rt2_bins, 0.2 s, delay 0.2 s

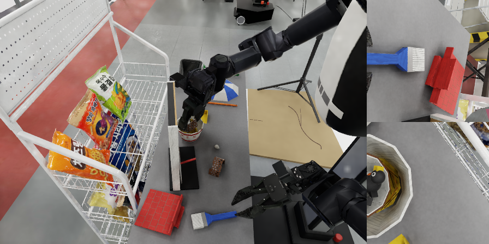R 497 -76 54, 14 -7 -99, -59 -81 -3, 70. L 311 254 46, 78 25 -58, 30 -95 0, 35. Camera 433 588 763, 9 -69 -71, -99 -13 -1

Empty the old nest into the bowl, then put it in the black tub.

0 128 128 128 141 142 106 177 128 128 128 128 128 128 163
